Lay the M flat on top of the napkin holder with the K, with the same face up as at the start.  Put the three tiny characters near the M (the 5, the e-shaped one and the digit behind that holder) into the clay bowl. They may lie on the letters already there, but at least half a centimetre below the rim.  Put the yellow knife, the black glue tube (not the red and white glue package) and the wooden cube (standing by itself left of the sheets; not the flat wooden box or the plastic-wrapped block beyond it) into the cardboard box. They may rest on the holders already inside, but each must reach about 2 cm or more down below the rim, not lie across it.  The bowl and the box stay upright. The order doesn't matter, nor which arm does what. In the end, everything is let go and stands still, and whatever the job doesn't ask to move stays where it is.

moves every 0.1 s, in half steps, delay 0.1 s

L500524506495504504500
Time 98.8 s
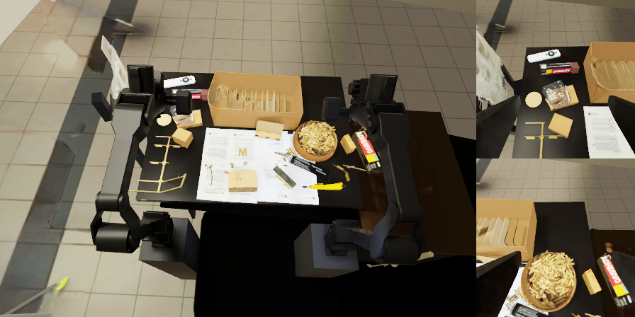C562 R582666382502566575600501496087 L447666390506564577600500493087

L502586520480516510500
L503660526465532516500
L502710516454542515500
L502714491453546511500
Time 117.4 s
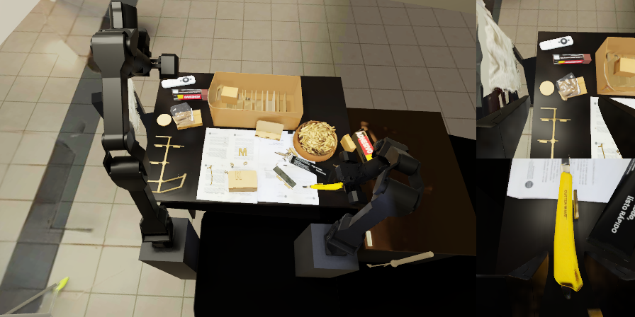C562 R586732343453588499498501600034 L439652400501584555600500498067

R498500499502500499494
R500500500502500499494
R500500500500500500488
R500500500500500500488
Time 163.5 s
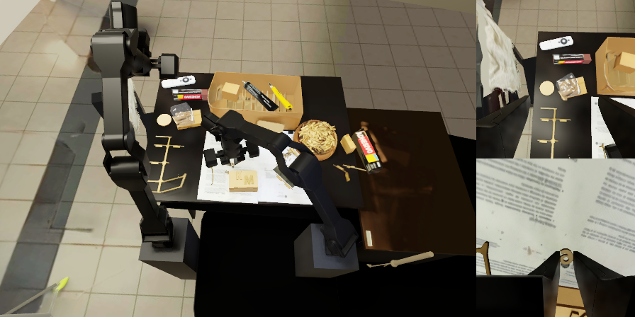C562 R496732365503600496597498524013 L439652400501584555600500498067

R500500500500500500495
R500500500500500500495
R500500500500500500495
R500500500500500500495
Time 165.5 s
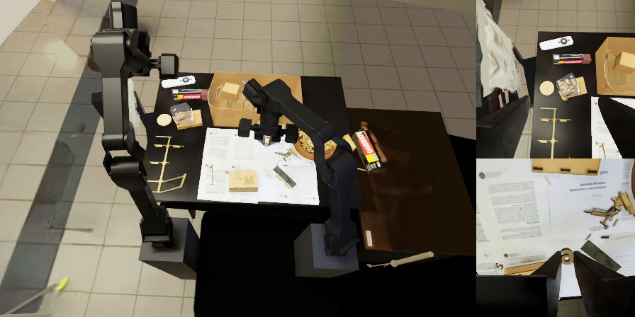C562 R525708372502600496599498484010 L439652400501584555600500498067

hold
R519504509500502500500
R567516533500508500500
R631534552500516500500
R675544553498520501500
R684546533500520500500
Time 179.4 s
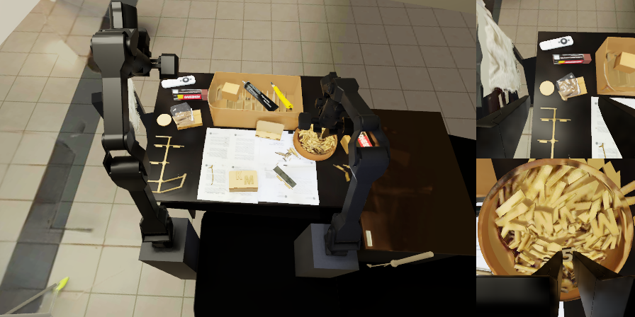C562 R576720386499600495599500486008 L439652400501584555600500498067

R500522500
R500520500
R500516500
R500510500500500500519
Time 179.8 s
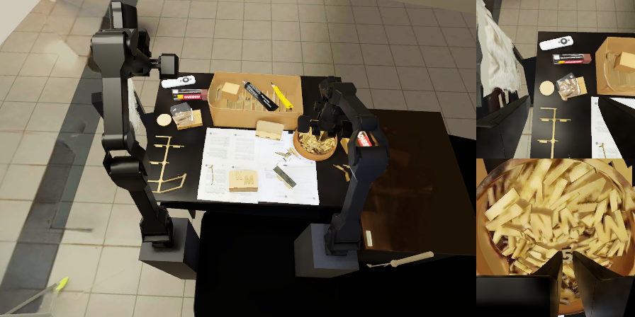C562 R576724386499600495599500486008 L439652400501584555600500498067

R500504500500500500519
R499500498500500500510
hold
hold
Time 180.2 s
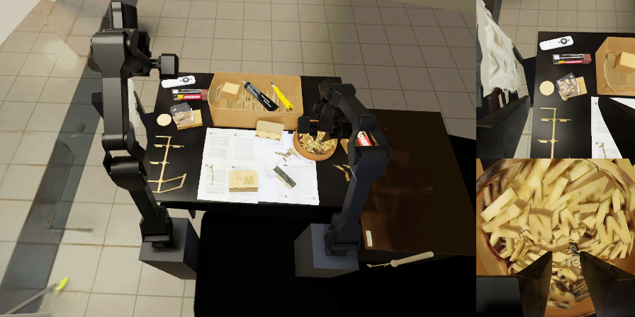C562 R576725386499600495599500486026 L439652400501584555600500498067

hold
hold
R500484500
R500466500
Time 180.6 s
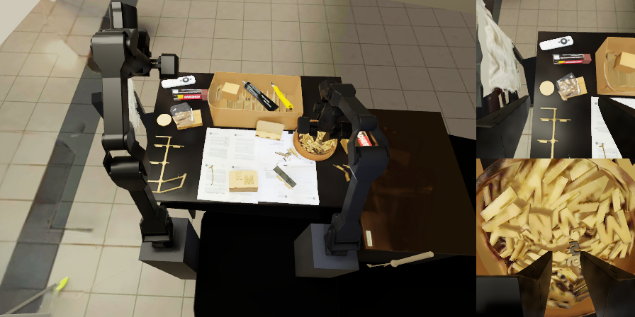C562 R576725386499600496599500486026 L439652400501584555600500498067

R501436502500500500512
R499418498500498500512
R500414477500498500517
R502420454500500500510
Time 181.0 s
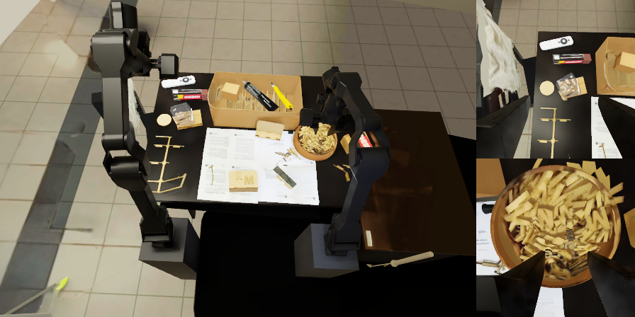C562 R576712386499600495599500486042 L439652400501584555600500498067

R502436441500500500515
R500450435500500500507
R499474459500500500505
R501492487
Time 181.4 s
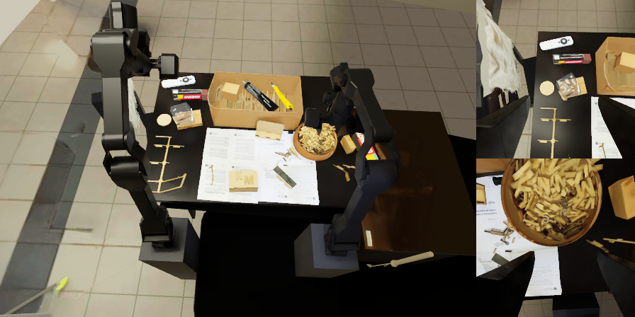C562 R576699375499600496599500486060 L439652400501584555600500498067

hold
hold
hold
hold
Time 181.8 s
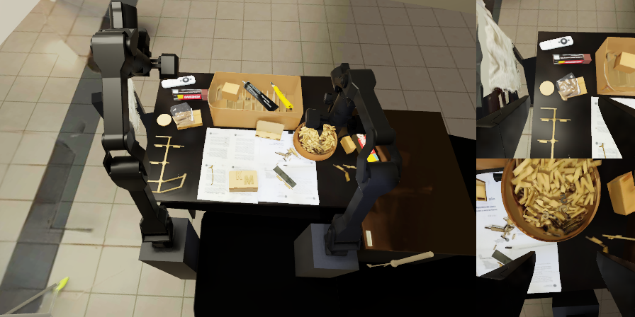C562 R576699375499600496599500486059 L439652400501584555600500498067

hold
hold
hold
hold
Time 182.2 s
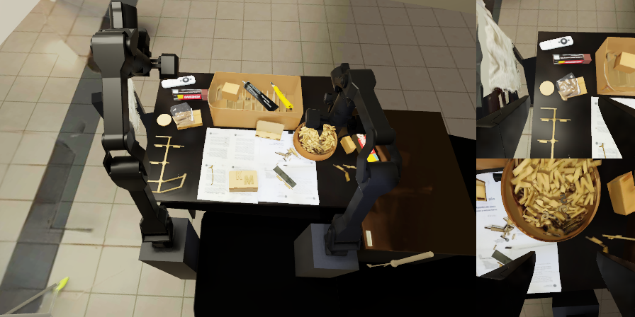C562 R576699375499600496599500486059 L439652400501584555600500498067

hold
hold
hold
hold
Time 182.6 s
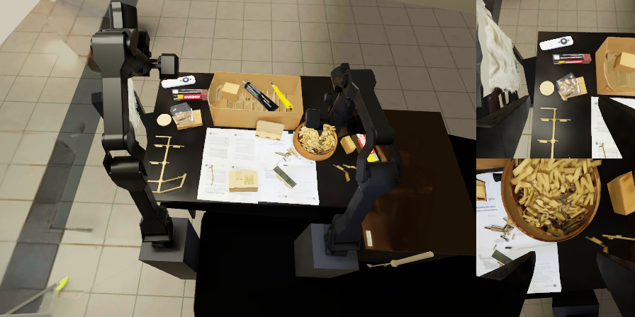C562 R576699375499600496599500486059 L439652400501584555600500498067

done
